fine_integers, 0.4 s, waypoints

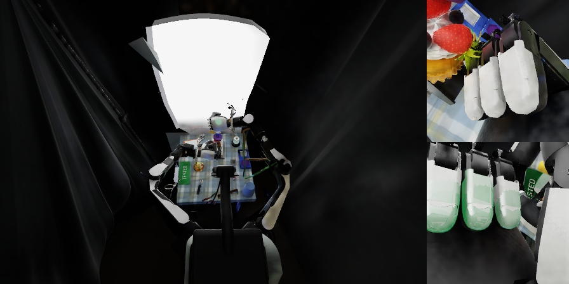R 605 6 319, 49 11 -86, 22 -98 0, 0, tips 50 89 64, 57 73 72, 27 85 -5, 45 78 -12, 57 80 -32. L 538 17 138, 64 -40 -65, -53 -85 0, 55, tips 35 -114 75, 40 -35 83, 18 -76 6, 34 -76 -8, 49 -75 -21. Camera -171 38 1256, 55 -1 -84, -1 -100 0
60516,604,31937,-29605,-3268,-8028,0,5001,8946,6403,5707,7339,7227,2711,8492,-452,4499,7810,-1212,5653,8049,-3169,53808,1743,13844,25652,-7368,11751,5505,3497,-11366,7517,3952,-3544,8295,1841,-7604,551,3361,-7553,-788,4850,-7528,-2114

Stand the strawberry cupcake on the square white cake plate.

60507,626,31935,-29611,-3259,-8017,0,5003,8965,6409,5707,7338,7227,2711,8492,-452,4499,7810,-1212,5653,8049,-3169,55171,725,13699,25613,-7442,11737,1169,3495,-11381,7518,3951,-3540,8296,1841,-7604,550,3359,-7553,-790,4849,-7527,-2115
